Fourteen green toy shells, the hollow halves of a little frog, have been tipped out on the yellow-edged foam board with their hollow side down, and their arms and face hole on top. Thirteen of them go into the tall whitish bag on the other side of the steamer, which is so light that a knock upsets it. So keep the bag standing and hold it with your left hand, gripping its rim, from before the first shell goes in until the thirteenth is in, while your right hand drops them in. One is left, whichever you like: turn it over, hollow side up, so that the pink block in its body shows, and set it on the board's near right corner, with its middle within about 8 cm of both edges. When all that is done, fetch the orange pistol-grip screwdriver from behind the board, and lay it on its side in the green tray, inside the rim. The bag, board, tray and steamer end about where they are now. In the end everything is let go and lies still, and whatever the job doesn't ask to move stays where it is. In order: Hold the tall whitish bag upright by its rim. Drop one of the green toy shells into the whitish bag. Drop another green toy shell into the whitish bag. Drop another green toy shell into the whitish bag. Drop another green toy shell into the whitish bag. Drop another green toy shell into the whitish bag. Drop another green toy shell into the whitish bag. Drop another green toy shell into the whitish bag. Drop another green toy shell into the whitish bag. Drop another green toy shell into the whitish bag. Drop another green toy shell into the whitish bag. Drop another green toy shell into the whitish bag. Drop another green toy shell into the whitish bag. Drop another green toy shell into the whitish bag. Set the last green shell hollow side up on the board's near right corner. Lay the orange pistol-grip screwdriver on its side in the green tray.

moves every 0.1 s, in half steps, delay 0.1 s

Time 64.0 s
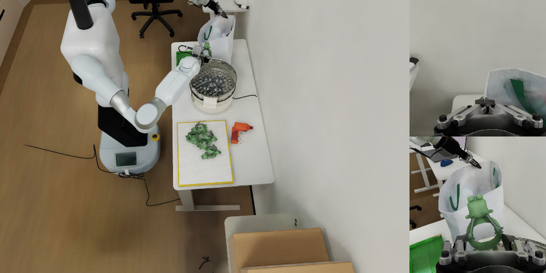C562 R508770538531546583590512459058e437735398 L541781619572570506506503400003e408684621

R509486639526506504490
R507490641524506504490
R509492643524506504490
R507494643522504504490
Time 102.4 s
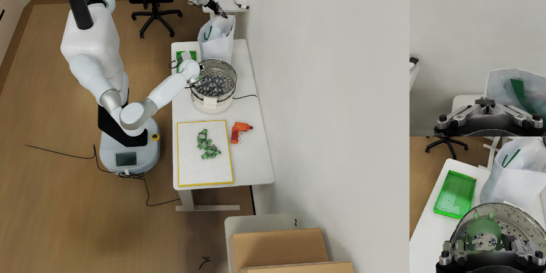C562 R493771510510566574596474510058e429717383 L541782619572570506506503400003e408684622

R520472624539520511490e527574542
R520472628541520509490e526584550
R515480632541518511490
R513482633539518511490
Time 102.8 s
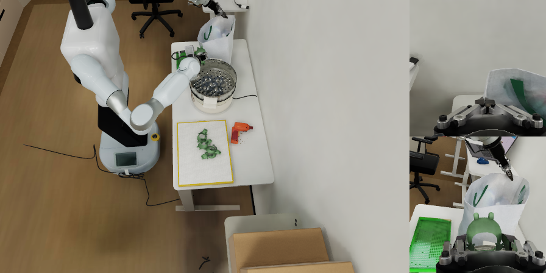C562 R499764531519547586597479490058e433728390 L541782619572570506506503400003e408684622

R517482636537518511490
R515484640537514511490
R517490642533514509490e517592612
R517494644531514509490e510590623
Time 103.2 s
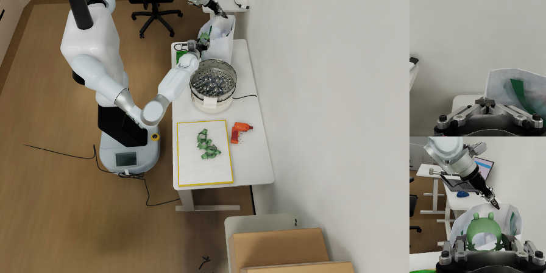C562 R505760556530525592595489472057e438743406 L541782619572570506506503400003e408684622

R512496647529510510490
R513502643525510508490
R511500615516506505490
R503506591506500504490
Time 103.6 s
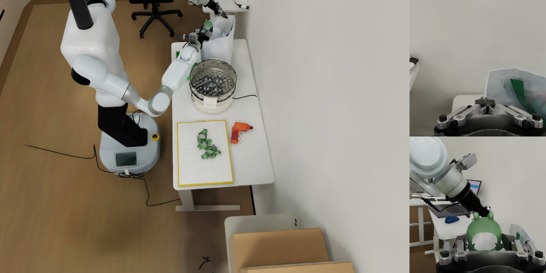C562 R510759581537510592593499463057e440755428 L541782619572570506506503400003e408684622

R504500548502500500531
R500500520502500498531
R502500504502500498526
R504504500500500500509
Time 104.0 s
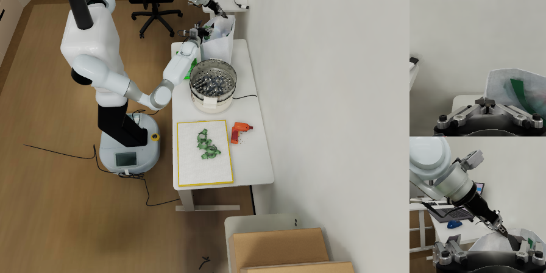C562 R510760590537508593593501463082e441756438 L541782619572570506506503400003e408684622

hold
hold
hold
R500496474500500500488
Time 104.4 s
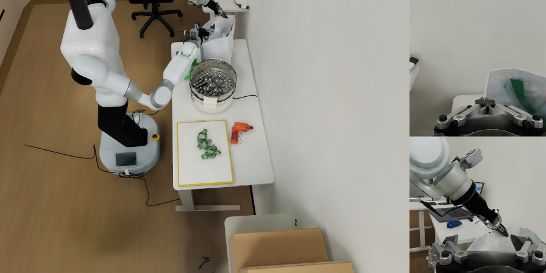C562 R510760590537508593593501463087e441756436 L541782619572570506506503400003e408684622

R501490444500500502488
R500500400494502504491
R500508370486504503500
R500514356482504505500
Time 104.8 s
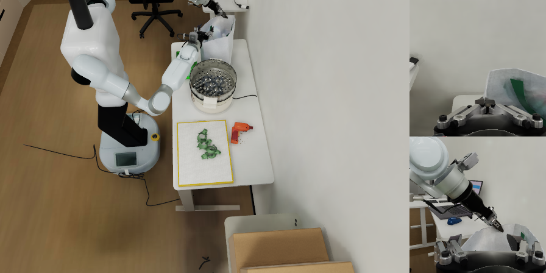C562 R509760578537512592593501463075e440755426 L541782619572570506506503400003e408684622

R500516352480502504500
R500520354476502504500
R504522354474504504500e460466398
R499522357474504504500e457462406
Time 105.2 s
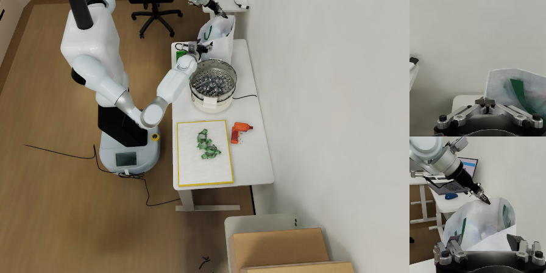C562 R507765551536528589593499463075e434749404 L541782619572570506506503400003e408684622

R499526357473504506500
R497532359471504506500
R501532360469504506500
R497538361467502505500
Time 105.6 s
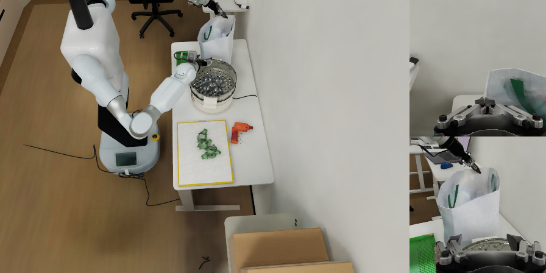C562 R506771524535546581592496462075e426740388 L541782619572570506506503400003e408684622

R501536364467504505500
R499540365467504507500e468432449
R497540367467504505500e469432455
R499542363467504505500
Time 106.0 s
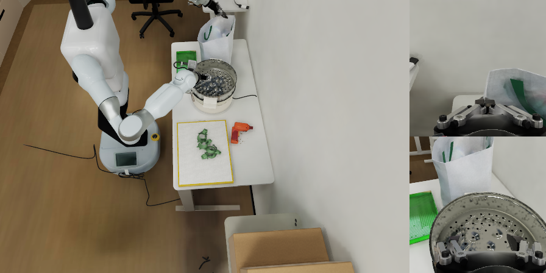C562 R504781498532566568593493463075e420729378 L541782619572570506506503400003e408684622

R499542367467504505500
R500548370467504507500
R498550371469504508500
R500552370469504506500
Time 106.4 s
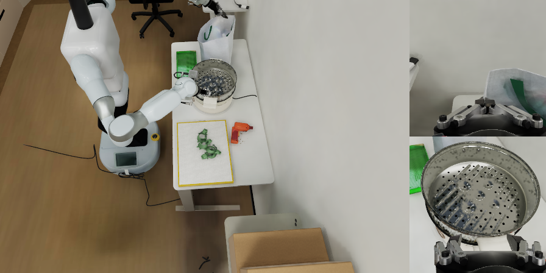C562 R502792472529581551593490464075e415720372 L541782619572570506506503400003e408684622

R498552369471504506500
R496558373473504506500
R496562373473504506500
R494568377475502506500
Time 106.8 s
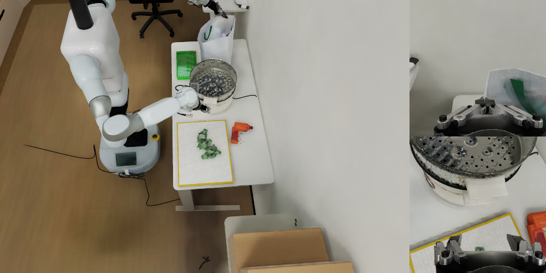C562 R501806444525592530593486466075e411715369 L541782619572570506506503400003e408684622

R494570381479502506500
R491574385481504507500
R491578387484504505500
R489566413490502503500
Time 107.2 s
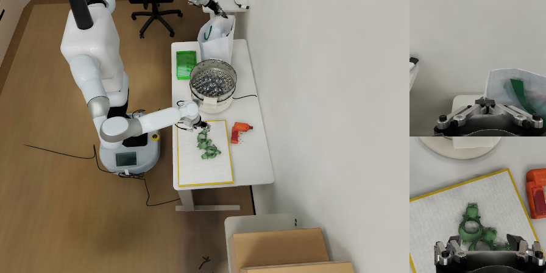C562 R500820422523596518593484467075e408715368 L541782619572570506506503400003e408684622

R491552433
R495528465
R497512484
hold
